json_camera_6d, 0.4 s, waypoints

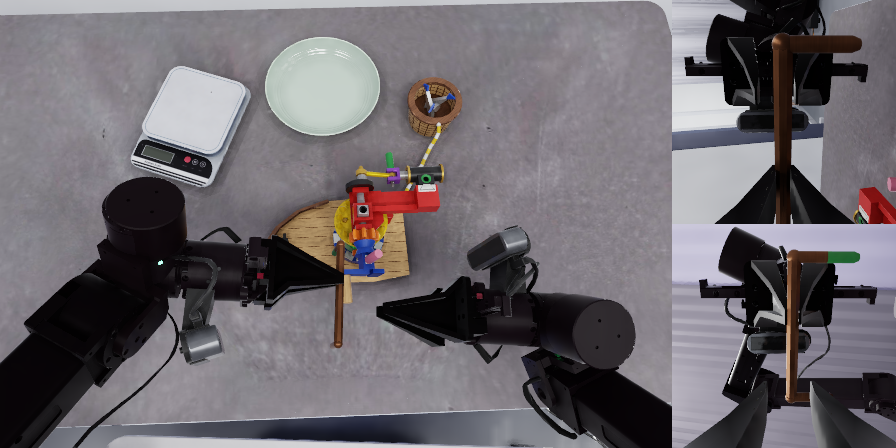R 56 89 481, -98 -9 -15, -17 31 94, 24. L -5 54 485, 98 8 16, -18 31 93, 8. Camera 748, 0 -32 -95
{"right": {"position": [0.056, 0.089, 0.481], "rotation": [0.034, -0.947, 0.319, -0.172, 0.308, 0.936], "gripper": 0.024}, "left": {"position": [-0.005, 0.054, 0.485], "rotation": [-0.029, 0.947, -0.321, -0.179, 0.311, 0.933], "gripper": 0.008}}

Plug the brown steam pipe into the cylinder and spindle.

{"right": {"position": [0.056, 0.089, 0.481], "rotation": [0.034, -0.947, 0.319, -0.172, 0.309, 0.935], "gripper": 0.024}, "left": {"position": [-0.005, 0.053, 0.481], "rotation": [-0.034, 0.949, -0.313, -0.171, 0.303, 0.937], "gripper": 0.000}}
